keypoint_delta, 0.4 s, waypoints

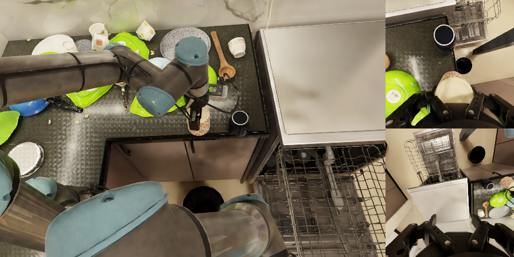R 400 379 266, 10 86 49, -98 1 18, 88. L -31 707 393, 0 100 0, -17 -1 -99, 80. Camera 794, -6 89 45, 100 7 0

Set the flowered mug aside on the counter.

R397587565470508507498469532 L365453514480501553518500450
